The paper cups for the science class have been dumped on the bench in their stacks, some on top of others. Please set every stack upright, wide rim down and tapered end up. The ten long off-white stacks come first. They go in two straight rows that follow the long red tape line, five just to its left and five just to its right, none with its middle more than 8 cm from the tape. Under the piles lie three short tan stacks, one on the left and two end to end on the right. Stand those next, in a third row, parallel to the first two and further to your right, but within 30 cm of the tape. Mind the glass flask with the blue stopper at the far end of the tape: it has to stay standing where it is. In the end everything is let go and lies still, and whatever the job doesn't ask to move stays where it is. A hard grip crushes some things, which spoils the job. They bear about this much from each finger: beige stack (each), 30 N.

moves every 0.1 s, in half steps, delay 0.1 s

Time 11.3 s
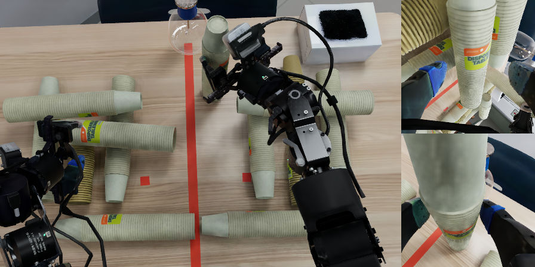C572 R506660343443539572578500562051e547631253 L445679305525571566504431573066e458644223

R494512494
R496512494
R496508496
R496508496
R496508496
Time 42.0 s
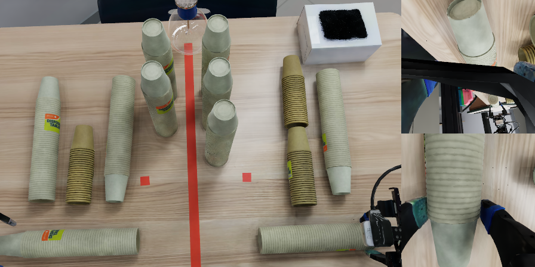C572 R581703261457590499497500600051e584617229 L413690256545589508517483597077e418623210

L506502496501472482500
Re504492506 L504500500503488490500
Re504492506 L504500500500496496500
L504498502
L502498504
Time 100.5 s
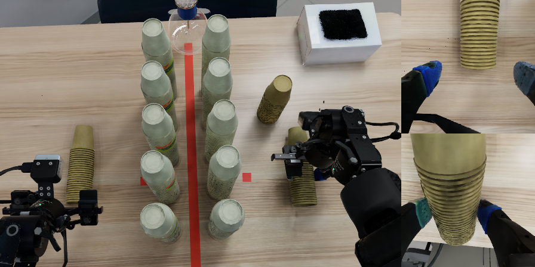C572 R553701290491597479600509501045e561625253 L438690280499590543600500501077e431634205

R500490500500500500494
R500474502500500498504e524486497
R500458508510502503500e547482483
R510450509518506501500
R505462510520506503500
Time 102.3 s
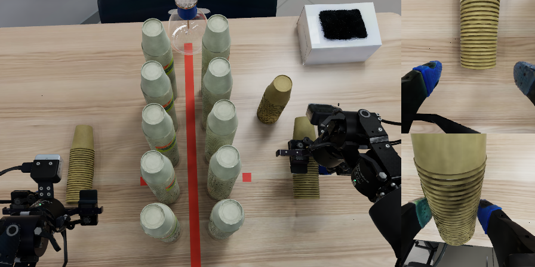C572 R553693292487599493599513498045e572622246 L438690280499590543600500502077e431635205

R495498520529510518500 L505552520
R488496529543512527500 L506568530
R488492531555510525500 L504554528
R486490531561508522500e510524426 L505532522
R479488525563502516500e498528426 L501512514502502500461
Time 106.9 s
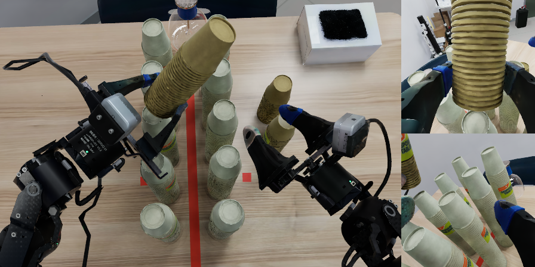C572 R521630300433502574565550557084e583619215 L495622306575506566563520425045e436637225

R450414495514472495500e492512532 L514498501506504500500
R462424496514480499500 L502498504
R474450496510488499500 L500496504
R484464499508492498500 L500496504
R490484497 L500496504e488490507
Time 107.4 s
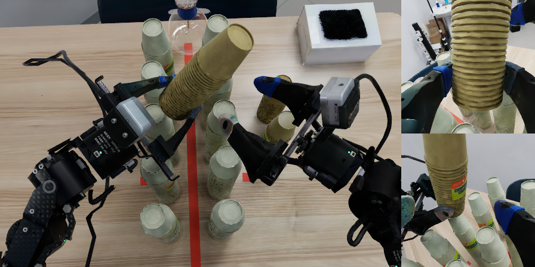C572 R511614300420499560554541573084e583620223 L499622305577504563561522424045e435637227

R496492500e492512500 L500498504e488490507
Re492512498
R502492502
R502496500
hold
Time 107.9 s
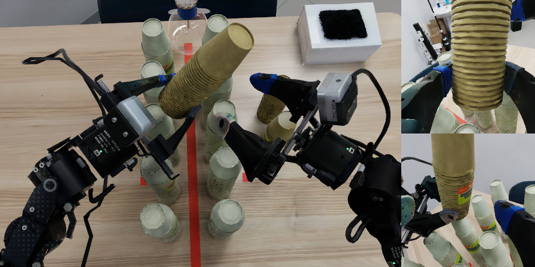C572 R510612300419498558553541574084e582621224 L499622306577504563561523424045e434636227

hold
hold
hold
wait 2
R487496509500500502500
R475494517
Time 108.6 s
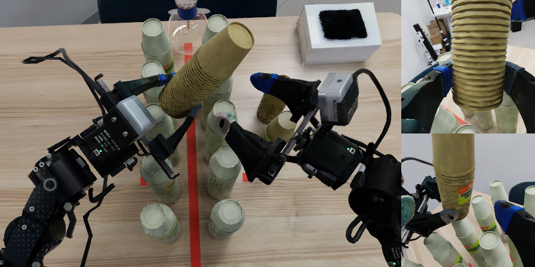C572 R510612299419498558553541575084e581622224 L499622306577504563561523424045e434636228

R458492526498500504500
R450494533e447542545
R456494527e450538539
R467496522
R483502513500500500460
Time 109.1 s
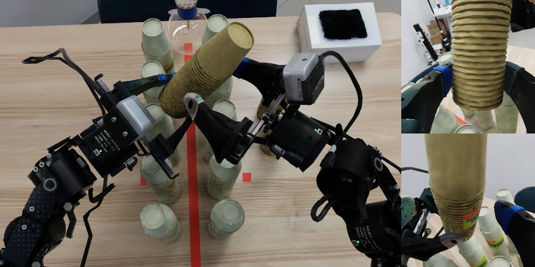C572 R501610305419497558552542574084e573629232 L499622306577504563561523424045e434636228

R492502506498498500460
R498502502498498500470
R496502500500498500489e484512499
R496502500500500500493e482514497
R496498500500500502493
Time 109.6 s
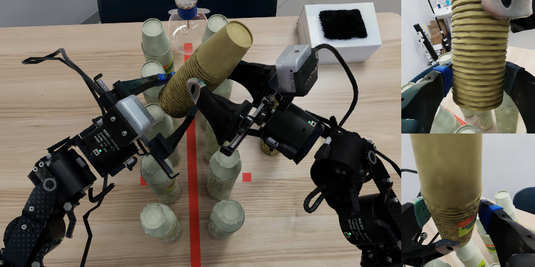C572 R500610307419498559552542574048e570630234 L498622306577504564561522424045e434636228

R498500500498500502493
hold
hold
hold
hold
hold
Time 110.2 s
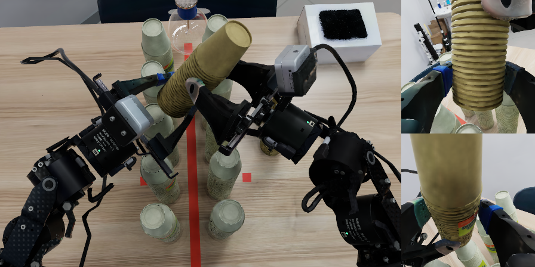C572 R499610307419497559552542574048e569631234 L498622306577504564561522424045e434635227

hold
R500500500500500500504 L500500500500500500540
L500500500500500500540
L500498500500500500528
L500498500500500500508
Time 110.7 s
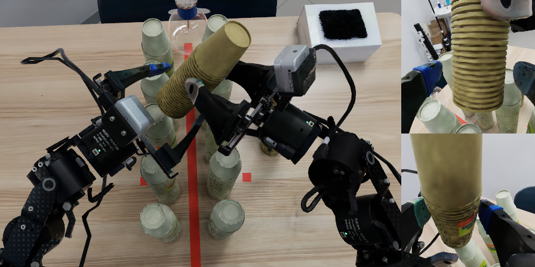C572 R499610307419498559552543574048e569631233 L498622306577504564561522424080e433635227

L488500491
Re488510497 L477500483e471484482
R510500501506502494500e490508491 L450500459e447470453
R516496501512506493500 L427504442
R536496504525514481500 L405510454488486507500
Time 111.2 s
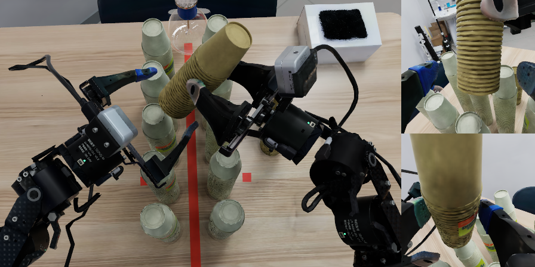C572 R500610307419498559554540574048e568632232 L492620301577501564562523425084e428632223

R552494503538518472500 L396520470475474513500
R568498504544524461500 L403518488473466510500
R574504502545526453500 L418520497472466506500
R578532495535522446500 L438516498476472501500
R581556487525518443500 L450510497482478499500
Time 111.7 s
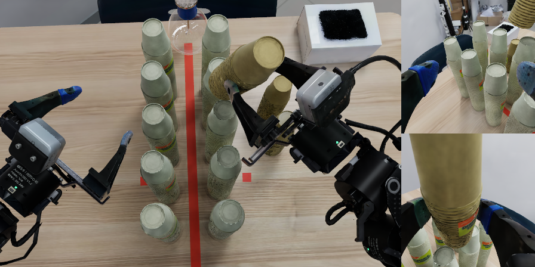C572 R515610308431498573573495569048e575628224 L469621298559516579578514439084e417621209

R566594474498510466500 L468510496486486499500
R550616463475506488500 L482508497490490499500
R535634456459510514500 L494506498494496500500
R529632456454516531500 L500502496
R525634457458528534500 L500502498
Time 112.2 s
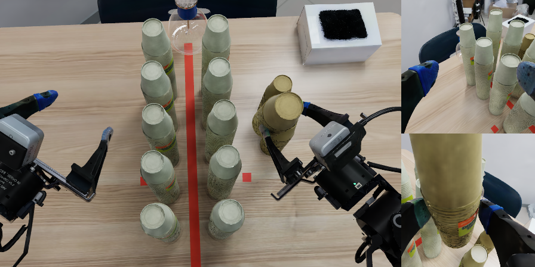C572 R527634300438515577577492563048e579623209 L463622298551522583584509446084e415618206

R526638459464536526500e445532443
R532640466475538509500e439534450
R538640472484540491500
R535624480493532482500
R527612484497522478500
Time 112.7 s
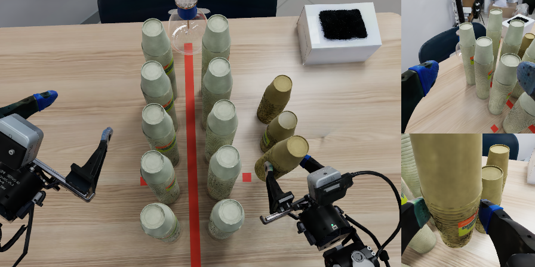C572 R535667292461526589592511537048e567630199 L463622298551522583584508446084e415618206

R520592493499514480500
R512574501499508488500
R504552502
R500538500
R498520500
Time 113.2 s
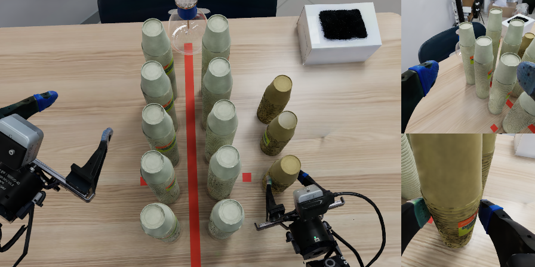C572 R540685291473530592596500528048e561635201 L463622298551522583584508446084e415618206

R498510500
R498508498
R498508498
R498508498
R498508498
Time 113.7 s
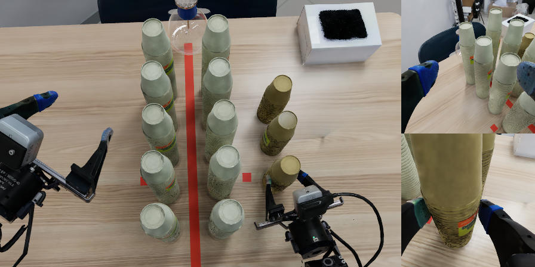C572 R540686291474529592596500528048e560636202 L463622298551522583584508446084e415618206

R498506496
R498506496
R498506498
R498504498
R500506496
R500506498
R500504498498498500530
R500504496498500500530
R502494502502500500520
R500490504
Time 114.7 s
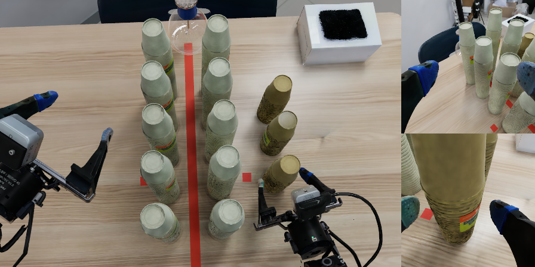C572 R539688291473531591596500528076e560636202 L463622298551522583584508446084e415618206

R505488490
R509488479
R519484447
R530474426
R535482420
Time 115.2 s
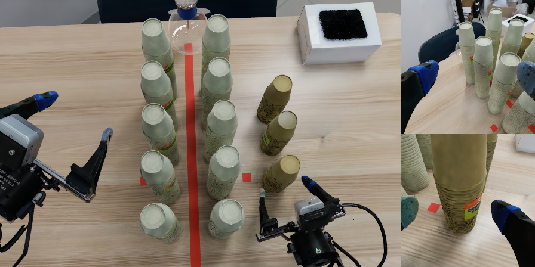C572 R540685284472530591596501529077e562633197 L463622298551522583584508446084e415618206

R538492430
R531500456
R524502473
R513500489
R510498499
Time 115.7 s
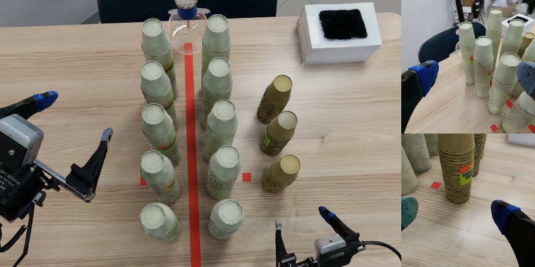C572 R546684271473530591596500528077e565626189 L463622298551522583584508446084e415618206

R504498498
R504498500
R504498500
R504498500
R504498502
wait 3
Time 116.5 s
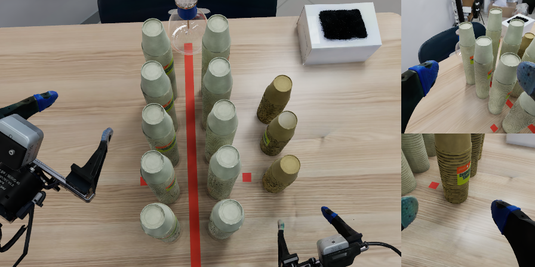C572 R547684271473530592596500528077e565626189 L463622298551522583584508446084e415618206

hold
hold
hold
hold
hold
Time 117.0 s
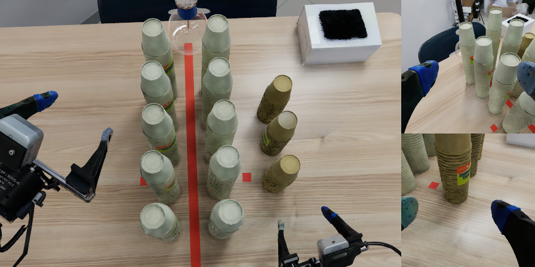C572 R547684271473530591596500528077e565626189 L463622298551522583584508446084e415618206

hold
hold
hold
hold
hold
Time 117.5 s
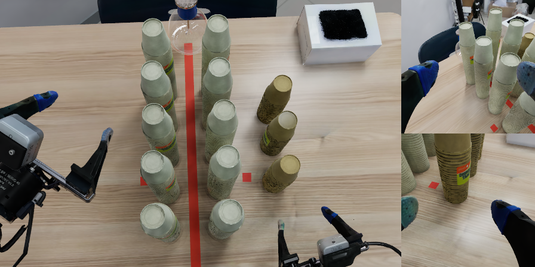C572 R547684271473530591596500528077e565626189 L463622298551522583584508446084e415618206

done
